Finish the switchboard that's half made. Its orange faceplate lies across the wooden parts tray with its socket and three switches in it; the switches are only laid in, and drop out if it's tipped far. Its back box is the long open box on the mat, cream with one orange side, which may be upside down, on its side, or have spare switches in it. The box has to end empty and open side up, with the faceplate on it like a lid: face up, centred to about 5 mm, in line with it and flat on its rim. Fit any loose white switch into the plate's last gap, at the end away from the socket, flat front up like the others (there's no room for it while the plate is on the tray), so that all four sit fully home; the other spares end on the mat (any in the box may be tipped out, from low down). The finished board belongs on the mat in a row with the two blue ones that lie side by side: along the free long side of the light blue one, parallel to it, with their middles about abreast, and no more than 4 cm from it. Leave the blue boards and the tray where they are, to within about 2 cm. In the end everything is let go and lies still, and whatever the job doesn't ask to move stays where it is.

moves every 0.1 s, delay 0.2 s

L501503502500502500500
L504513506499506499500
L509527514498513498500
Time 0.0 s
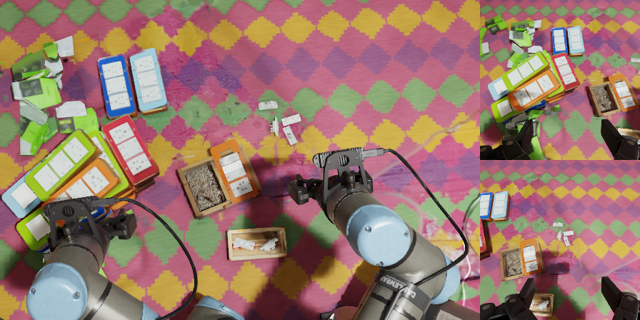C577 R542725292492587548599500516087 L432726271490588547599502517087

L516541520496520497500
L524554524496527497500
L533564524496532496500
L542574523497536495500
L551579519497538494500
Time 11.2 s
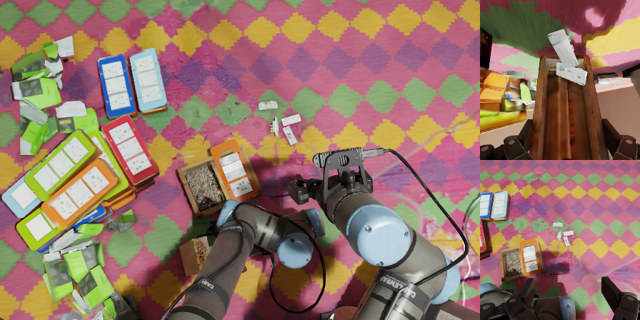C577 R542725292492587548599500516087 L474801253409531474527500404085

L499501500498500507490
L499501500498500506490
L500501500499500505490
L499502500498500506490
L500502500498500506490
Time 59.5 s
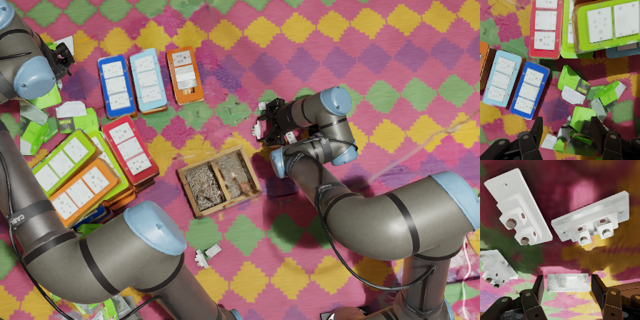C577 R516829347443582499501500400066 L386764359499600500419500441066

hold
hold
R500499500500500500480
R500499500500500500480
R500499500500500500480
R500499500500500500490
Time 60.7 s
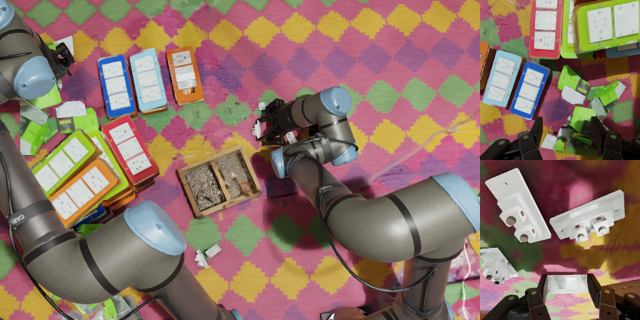C577 R516822347444583500502501400056 L386764359499600500419500441066

R486463514514485493490
R486463514514485493490
R485462515514486493490
R485463514514486493490
R491476509509491495490
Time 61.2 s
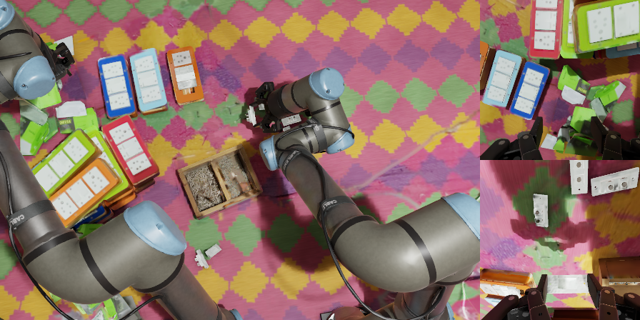C577 R510804352452587506523519405056 L386764359499600500419500441066

R496488504504495498490
hold
hold
hold
hold
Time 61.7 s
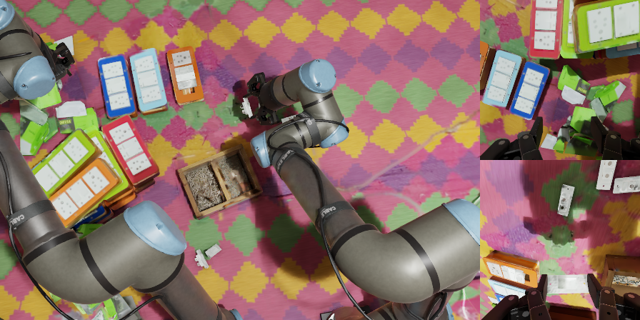C577 R508798354455589509532525408056 L386764359499600500419500441066

R499500502502499500490
R495503505504496498490
R490508509508491495490
R484514513512486492490
R479516517517482490490
R475517520520478488490
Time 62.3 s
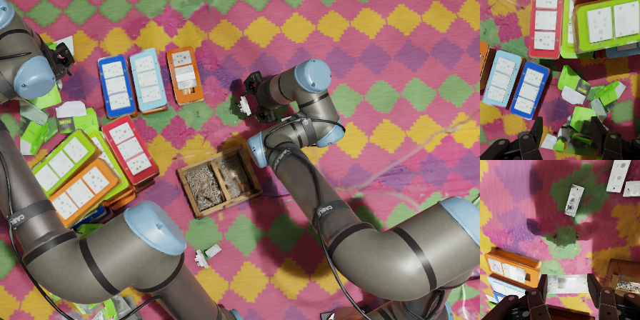C577 R505800357458590513541531414056 L386764359499600500419500441066

R470517522521475485490
R467517523523473483490
R463516523524472482490
R461515522524472481490
R459512521523472481490
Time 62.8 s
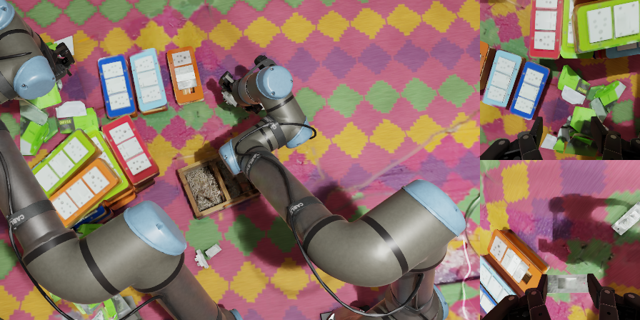C577 R492807367471591530577541451056 L386764359499600500419500441066

R459510518522473480490
R460508514521474480490
R462506511520477481490
R464504508518479482490
R469503506515483484490
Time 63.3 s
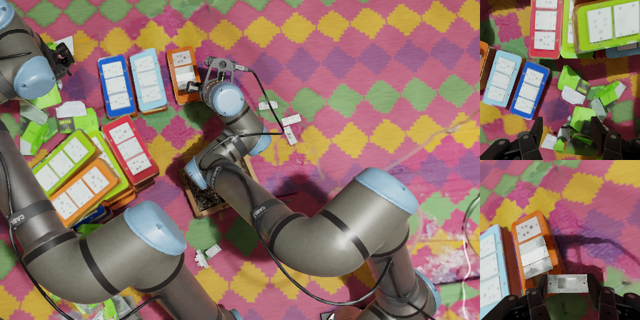C577 R474811375481584551598522499056 L386764359499600500419500441066

R474502504512486486490
R480502502509490490490
R487502501506493494490
R494502500502497497490
R499502500
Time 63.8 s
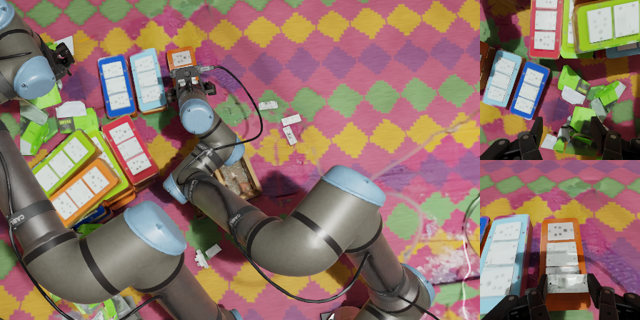C577 R463811377485577562598501522056 L386764359499600500419500441066

hold
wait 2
R499502499
R499503499
R499503499
R500503500
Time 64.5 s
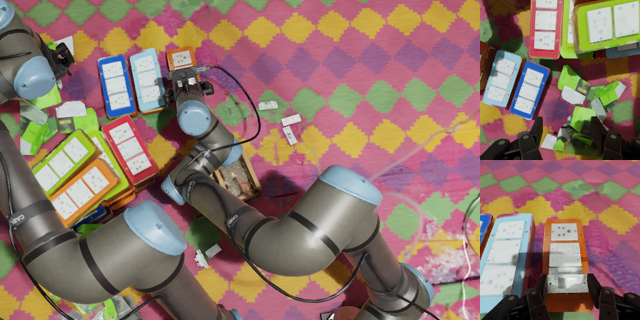C577 R462812377485577562597500523056 L386764359499600500419500441066

R500503500
R500503499
R500503499
R500504499
R501504500
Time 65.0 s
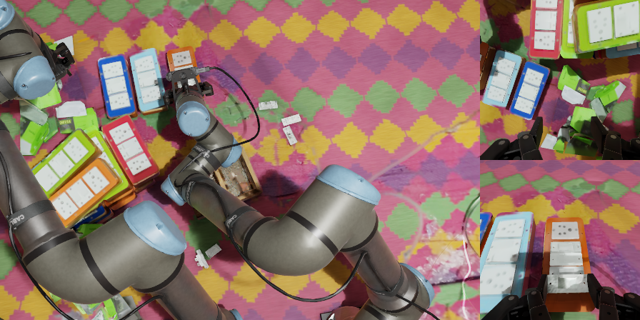C577 R462813377485577562597500523056 L386764359499600500419500441066

R501504500
R501504500
R501504500
R501504500
R501503500
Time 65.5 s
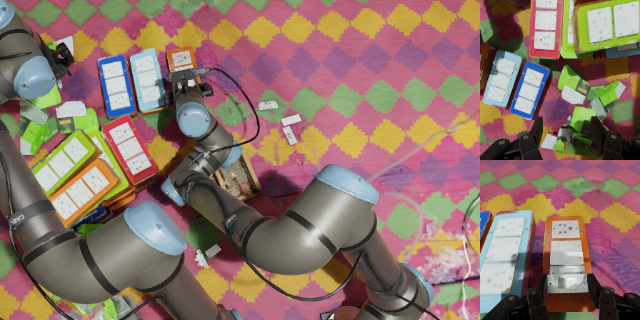C577 R462814377485577562597500523056 L386764359499600500419500441066

R501503499
R501503499
R501504500
R501504500
R501504500
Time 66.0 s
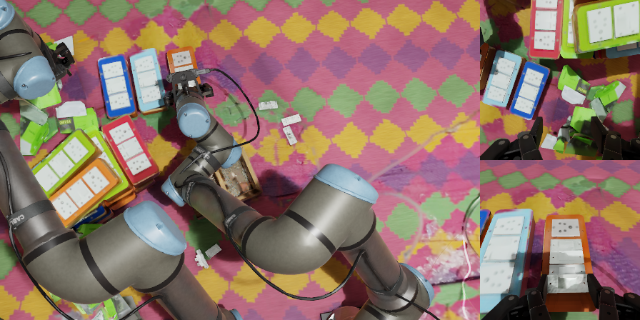C577 R462815377485577562597500523056 L386764359499600500419500441066

R501502500
R501503500
R501503500
R501504500
R501503500
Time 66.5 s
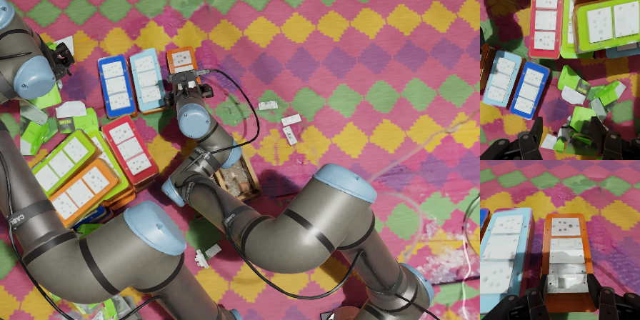C577 R462816377485577562597500523056 L386764359499600500419500441066

R501502501
R500502502
R500502503
R500501502
hold
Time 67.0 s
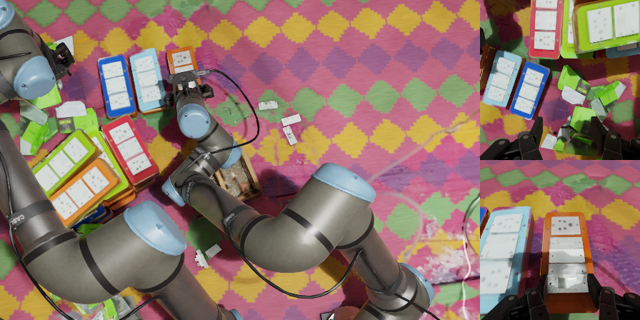C577 R462817377485577562597500523056 L386764359499600500419500441066

R501500499
R501500498
R501500497
R501499497
R501498497
R501498497
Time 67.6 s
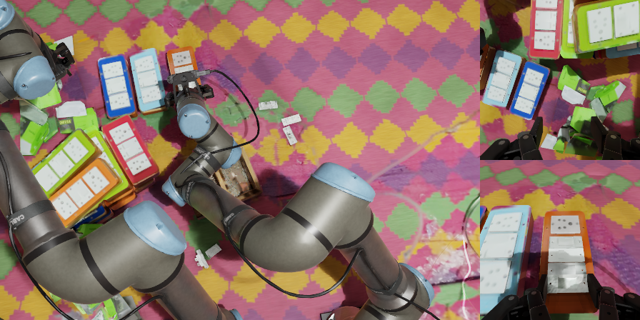C577 R462817377486577562597500523056 L386764359499600500419500441066

R500499498
R500500499
hold
R501502500
R501503500
R501503500
R501503500
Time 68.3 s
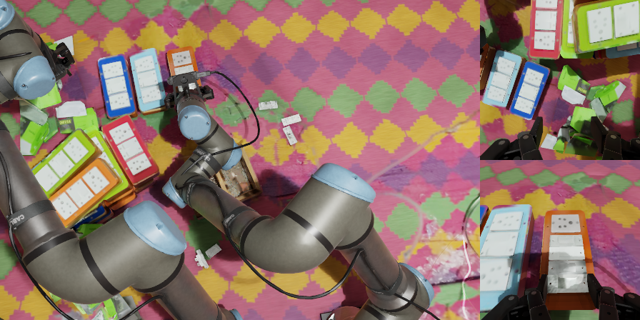C577 R462818376485577562597500523056 L386764359499600500419500441066

R501503500
R501504500
R501503500
R501503499
R501503499
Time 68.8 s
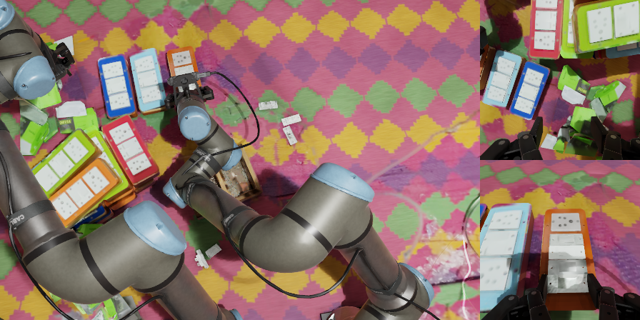C577 R462819376485577562597500523056 L386764359499600500419500441066

R501503499
R501503500
R501504500
R501504500
R500500500
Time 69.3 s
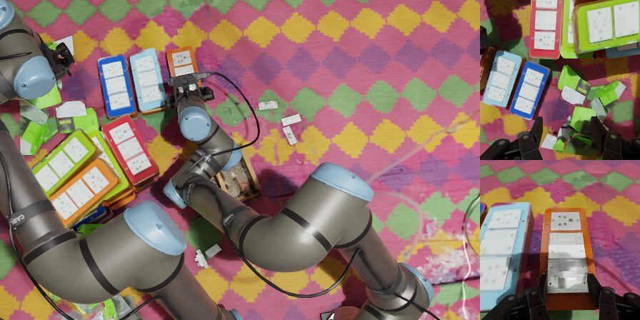C577 R462819376485577562597500523056 L386764359499600500419500441066

hold
R500499500
R500498500
R500497499
R500497499
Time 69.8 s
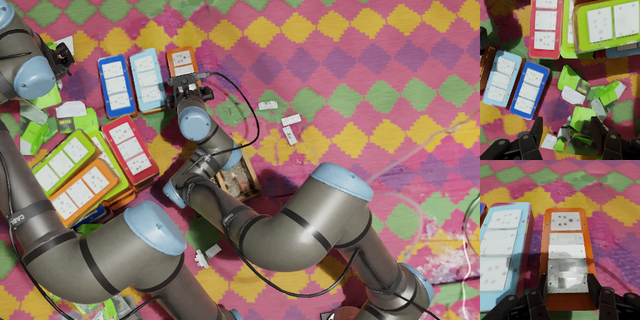C577 R462819376485577562597500523056 L386764359499600500419500441066

R500498500
hold
hold
R501499500501500501514
R501499500501500501512
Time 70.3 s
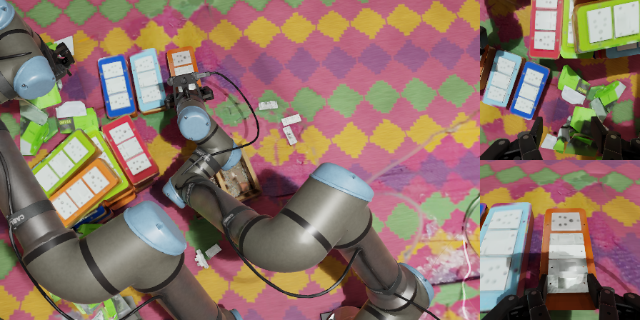C577 R462819376485577562597500523056 L386764359499600500419500441066

R501498500500500500512
R500498500500500500505
R500484500
R499470500
R500459500500500500520
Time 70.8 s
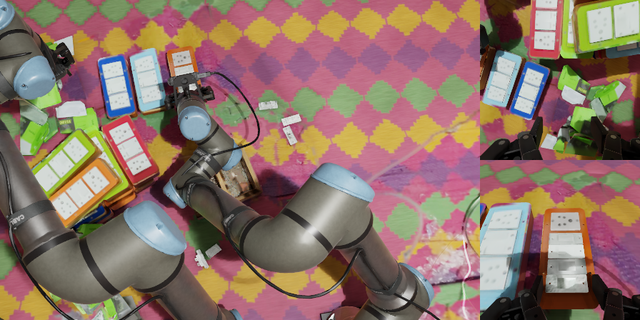C577 R462817376485576563597500523068 L386764359499600500419500441066

R500458500500500500520
R500457500500500500519
R500457500500500500508
R499472501
R499488501
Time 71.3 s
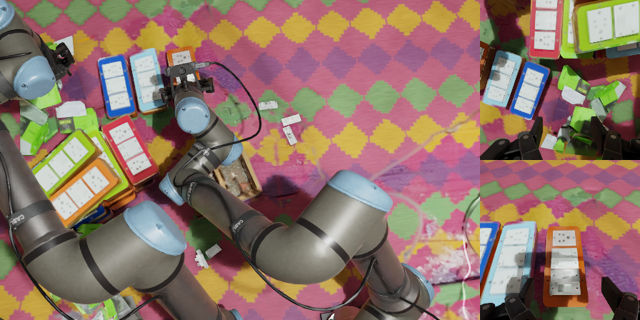C577 R463799376485577562597500523087 L386764359499600500419500441066

hold
hold
hold
hold
hold
